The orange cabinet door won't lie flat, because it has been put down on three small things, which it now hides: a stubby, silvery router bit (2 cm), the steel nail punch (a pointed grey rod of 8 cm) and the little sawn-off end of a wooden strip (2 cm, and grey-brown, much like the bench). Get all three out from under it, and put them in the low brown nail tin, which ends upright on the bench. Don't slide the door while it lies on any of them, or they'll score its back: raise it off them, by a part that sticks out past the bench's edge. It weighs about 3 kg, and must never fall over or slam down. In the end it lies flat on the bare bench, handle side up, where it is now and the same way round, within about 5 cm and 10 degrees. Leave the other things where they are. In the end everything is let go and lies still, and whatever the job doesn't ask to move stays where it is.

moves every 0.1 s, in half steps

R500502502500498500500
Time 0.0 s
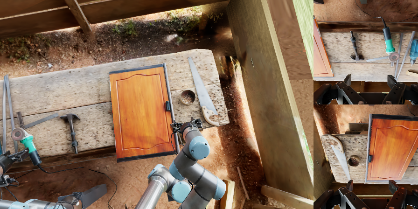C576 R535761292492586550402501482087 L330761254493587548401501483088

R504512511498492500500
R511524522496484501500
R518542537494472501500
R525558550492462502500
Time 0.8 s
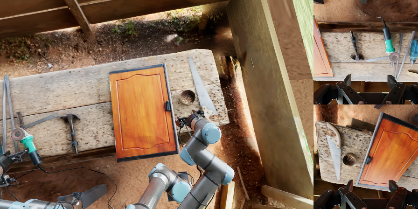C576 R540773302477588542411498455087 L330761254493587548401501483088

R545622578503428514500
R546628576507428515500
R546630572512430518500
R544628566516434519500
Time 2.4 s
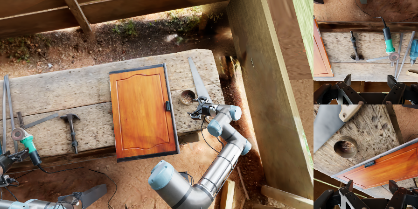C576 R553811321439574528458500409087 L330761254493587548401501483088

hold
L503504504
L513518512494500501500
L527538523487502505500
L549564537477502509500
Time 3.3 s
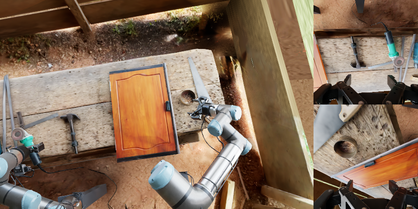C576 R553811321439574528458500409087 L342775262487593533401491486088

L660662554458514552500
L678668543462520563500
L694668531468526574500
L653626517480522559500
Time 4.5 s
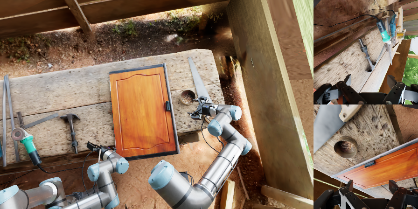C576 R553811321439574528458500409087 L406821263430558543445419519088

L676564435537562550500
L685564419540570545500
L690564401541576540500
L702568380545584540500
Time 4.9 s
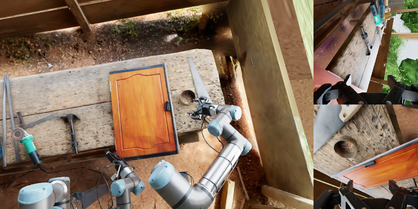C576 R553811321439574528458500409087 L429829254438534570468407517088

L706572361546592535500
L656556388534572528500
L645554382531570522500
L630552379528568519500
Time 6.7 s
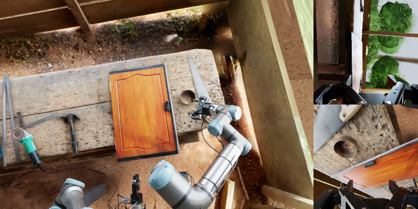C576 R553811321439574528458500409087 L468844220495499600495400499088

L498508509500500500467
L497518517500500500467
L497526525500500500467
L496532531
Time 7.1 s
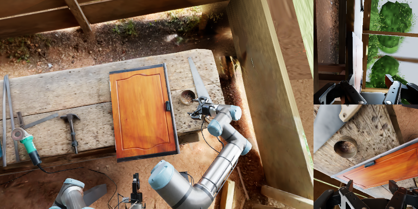C576 R553811321439574528458500409087 L468846221495499600495400499079

L497534535500500500476
L497536535500500500491
L498536537
L498530531
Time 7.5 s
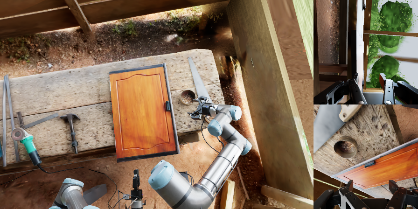C576 R553811321439574528458500409087 L468850225495499600495400499055

L498530531
L498530531
L496532531
L497534533
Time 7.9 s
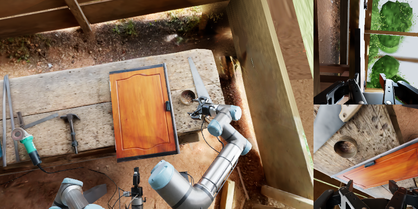C576 R553811321439574528458500409087 L468854229495499600495400499055

L497536535
L497536535
L497538535
L496532531
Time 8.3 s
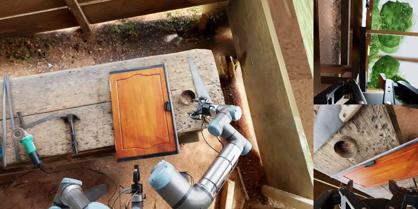C576 R553811321439574528458500409087 L467858232495499600495400499055

L497524533
L498516537
L498512541
L498508541
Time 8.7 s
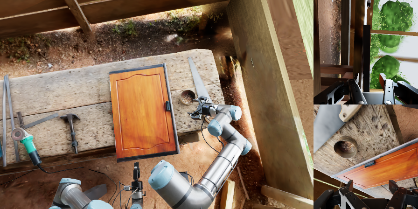C576 R553811321439574528458500409087 L467861237495499600495400499055

L498506541
L498506539
L497504535
L498504531
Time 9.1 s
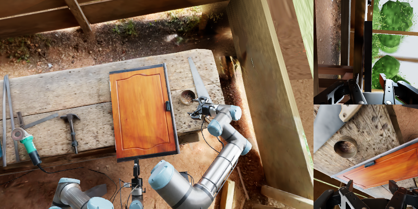C576 R553811321439574528458500409087 L467861241495499600495400499055

L497504527
L499502525
L500502518500500500460
L500500512500500500460
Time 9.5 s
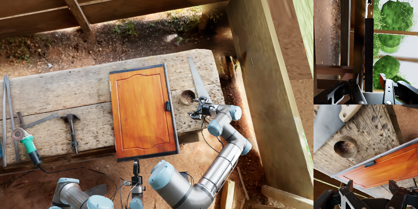C576 R553811321439574528458500409087 L466862244495499600495400499055

L500500508500500500460
L499500504
L499500504500498498460
L498500502500498498470
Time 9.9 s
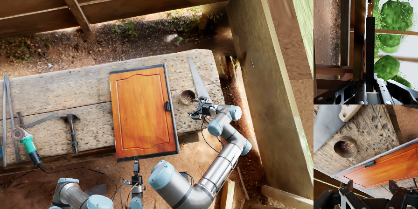C576 R553811321439574528458500409087 L467862245495499600495400499020

L500500502500498498481
L500500502500498500481
L500500500500500500481
hold
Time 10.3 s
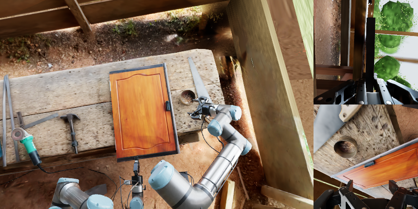C576 R553811321439574528458500409087 L466862245495499600495400499020

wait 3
L500494500
L500490500
L500478500496500503490
L500468500495500503490
L502460502491500504490
L502464502492500502490
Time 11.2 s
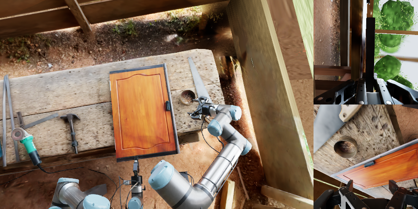C576 R553811321439574528458500409087 L466859245495501600497400501020

L502474502494500501490
L502484502
L502490500
L502494500
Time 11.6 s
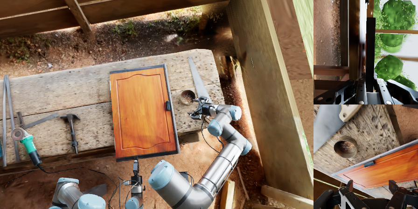C576 R553811321439574528458500409087 L466856245495503600497400503020

hold
hold
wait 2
L500494500498500500490
L500488502
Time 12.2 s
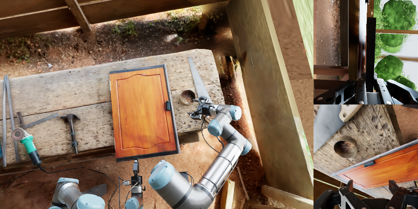C576 R553811321439574528458500409087 L467855245495503600497400503020

L500476502495500503490
L498468502493500504490
L498468502493500504490
L498464502493500504490
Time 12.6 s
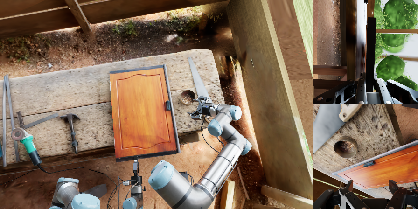C576 R553811321439574528458500409087 L467852246495506600498400506020

L499460504492500502490
L499458504492500502490
L499454504490500502490
L497454507490500500490
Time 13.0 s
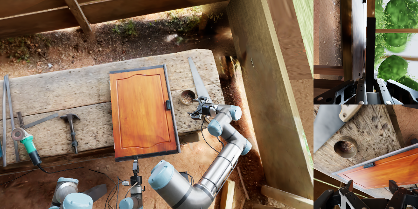C576 R553811321439574528458500409087 L467847246495509599498400509020

L497456507492500500490
L497456507492500500490
L497454507492500500490
L497454507492500500490
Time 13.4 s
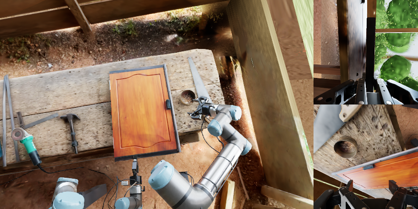C576 R553811321439574528458500409087 L466842247495513599498401513020

L498452509492500500490
L498452509492500500490
L500456508492500500490
L498456509492500500490
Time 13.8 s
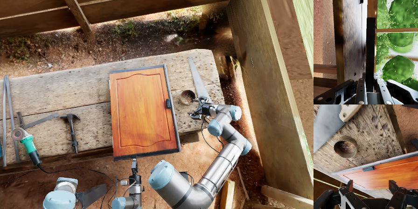C576 R553811321439574528458500409087 L466836248495517598498401517020

L498456509492500500490
L498454509492500500490
L498452511492500500490
L498452511492500500490
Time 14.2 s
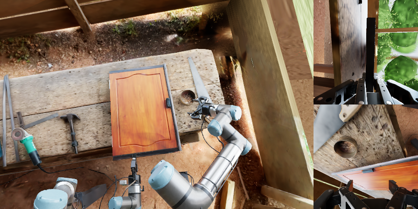C576 R553811321439574528458500409087 L466831249495520598497402520020

L498454511494500499490
L498456511494502499490
L498456511494502499490
L499454513492502500490
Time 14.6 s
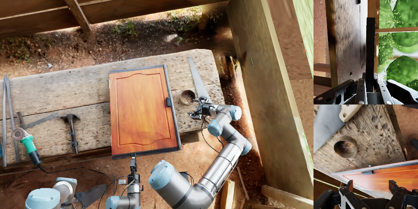C576 R553811321439574528458500409087 L466825250495523597497403523020

L499452513492500500490
L499452513492500500490
L499456513492500500490
L500454512491500498490
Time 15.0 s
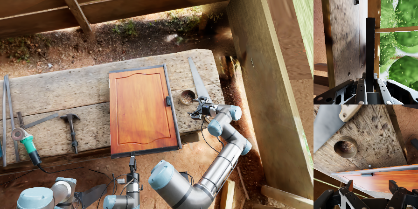C576 R553811321439574528458500409087 L465820251495527596497404527020

L501454514491500498490
L501454514491500498490
L501452514493500497490
L501452516493500497490
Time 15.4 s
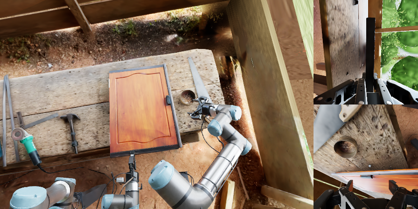C576 R553811321439574528458500409087 L465815253495530595496405530020

L501454514494500499490
L499454516494500499490
L499452516492500500490
L499452516492500500490
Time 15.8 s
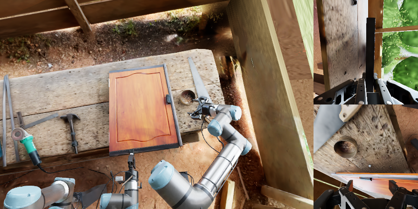C576 R553811321439574528458500409087 L465810254495533594496406533020

L500452518491500498490
L500452518491500498490
L499454516493500497490
L500454518493500497490
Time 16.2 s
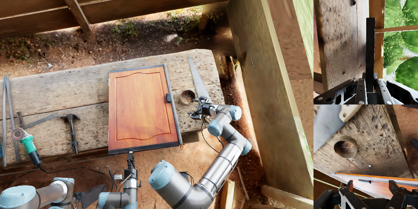C576 R553811321439574528458500409087 L465804257495537593495407537020

L500454518493500497490
L500454520493500497490
L500452520491500498490
L500452520491500498490
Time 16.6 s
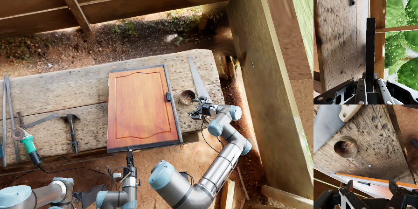C576 R553811321439574528458500409087 L465799259495540592494408540020

L498454521492500500490
L498456521494500499490
L498456521494500499490
L498454521494500499490
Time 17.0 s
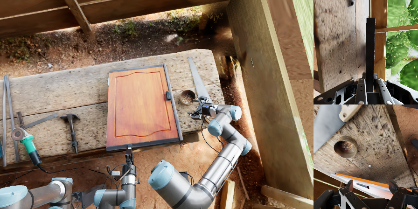C576 R553811321439574528458500409087 L464794261496543590494410543020

L499454523491500498490
L499452523491500498490
L499456523491500498490
L499456523493500497490
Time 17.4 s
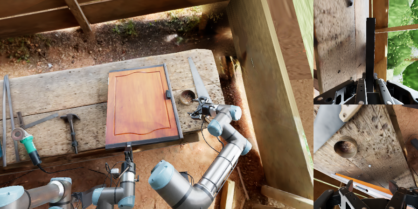C576 R553811321439574528458500409087 L464789264496546589494411546020

L499456523493500497490
L499454525493500497490
L499454525493500497490
L497454527491500498490
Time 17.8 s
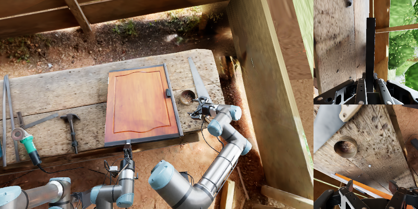C576 R553811321439574528458500409087 L464784266496549587493413549020

L499456525492500500490
L497456525492500500490
L497458525492500500490
L497458525492500500490
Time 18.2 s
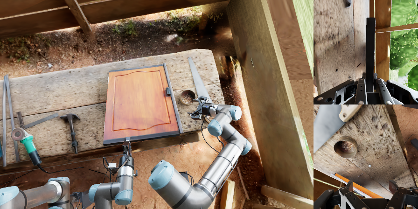C576 R553811321439574528458500409087 L463780269496552585493415552020

L497456527494500499490
L497456527493500497490
L497458527493500497490
R494500501500500500491 L497458527493500497490
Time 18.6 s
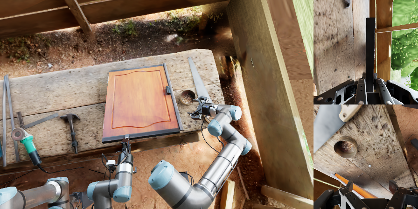C576 R553811321439574528458500409087 L463774272497555583493417555020

R490500502500500500491 L497458527493500497490
R486500501500500500491 L496458529492500500490
R484500501 L498458529492500500490
R482500500500500500495 L496458531492500500490
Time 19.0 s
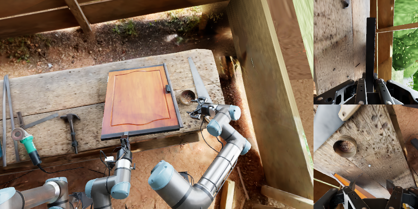C576 R552811321439574528458500409078 L462770275497558581492419558020

R482498502 L498460529492500500490
R476498501500500500478 L498462529492500500490
R470498502500500500478 L498462529492500500490
R464498501500500500478 L498462529492500500490
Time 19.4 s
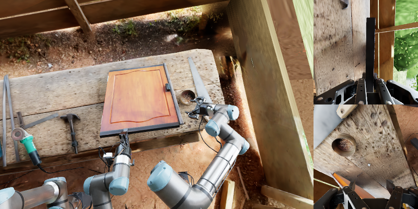C576 R549811321439574528458500409074 L462765279497561579492421561020

R460500502 L496460531492500500490
R458500503500500500486 L496460531493500497490
R460500502 L496462529493500497490
R460500502500500500483 L496464531493500497490
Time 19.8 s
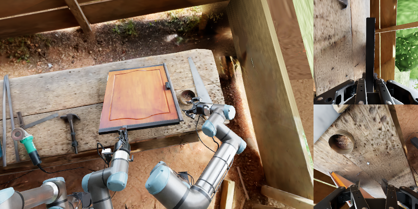C576 R545811322439574528458499409056 L461761282498564577491423563020

R460498502500500498483 L496462531494500499490
R460498502500500498483 L497462533492500500490
R458498503 L497462533492500500490
R458498503502500500491 L497462535492500500490
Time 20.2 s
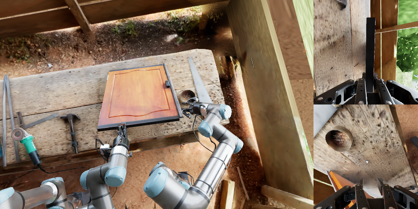C576 R541811322439575528458499409039 L461757285498566575491425565020

R460500502 L496466531492500500490
R460500502 L497466533492500500490
R460500502 L497466533492500500490
R458498503 L497466533491500498490
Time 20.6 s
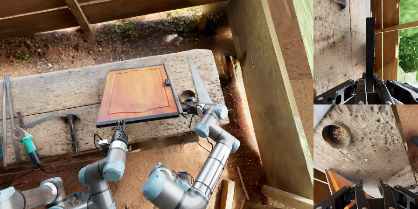C576 R535811322439574528458500409039 L460752290498569573491428568020

R458498503 L497464535491500498490
R458498503 L497464535491500498490
R460498502 L497466533494500499490
R460498502 L497468533494500499490
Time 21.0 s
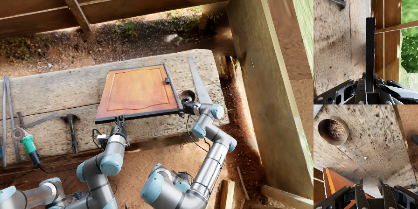C576 R530811323439574528458500409039 L460748294499571570490430571020

R460500502 L497468535494500499490
R458500503 L495468536492500500490
R458500503 L496466538492498500490
R458498503 L496466538492498500490
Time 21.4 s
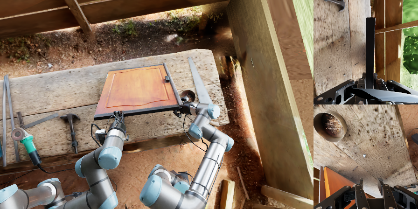C576 R526811323439574528458500409039 L459745297499573568490432573020

R460498502 L495470536492498500490
R460498502 L495470536491500498490
R460498502 L496470538491500498490
R458498503 L496470538491500498490
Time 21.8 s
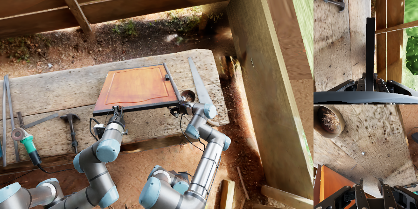C576 R521811323439574528458500409039 L459741302500576565490435575020

R458498503 L496470540492500500490
R460500502 L496470538492500500490
R462500502 L496472538494500499490
R470500502 L498478529
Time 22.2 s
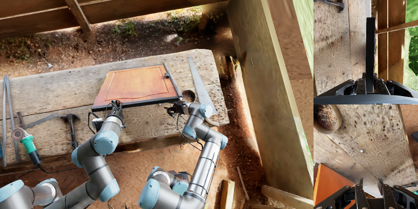C576 R517811324439574528458500409039 L458737305500578563489438577020

R472498502 L497480527496500499490
R474498501 L497482525
R474498501 L497484525496500499490
R474498501 L497484525
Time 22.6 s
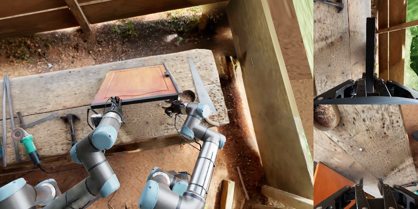C576 R513811324439574528458500409039 L458735309500579561489439579020

R476498501 L497484523496500499490
R478498501 L498486521
R480500500 L498488521496500501490
R482500502 L498490519
